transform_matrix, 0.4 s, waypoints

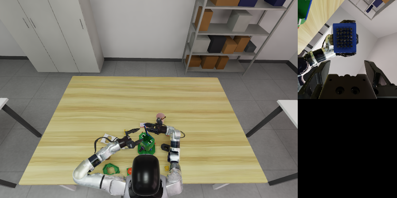R 327 2 309, 2 96 27, -77 -15 62, 71. L 264 38 324, 49 -87 -4, 54 27 80, 67. Camera -130 5 1116, 65 -2 -76, 0 -100 3
right matrix: -0.635 -0.772 0.022 0.327 0.219 -0.152 0.964 0.002 -0.741 0.617 0.266 0.309; gripper: 0.071
left matrix: 0.682 0.542 0.491 0.264 0.411 0.272 -0.870 0.038 -0.605 0.795 -0.037 0.324; gripper: 0.067

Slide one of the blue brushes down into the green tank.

right matrix: -0.629 -0.777 0.014 0.326 0.235 -0.173 0.957 0.002 -0.741 0.606 0.291 0.316; gripper: 0.030
left matrix: 0.681 0.543 0.491 0.264 0.410 0.272 -0.870 0.038 -0.607 0.794 -0.037 0.324; gripper: 0.068
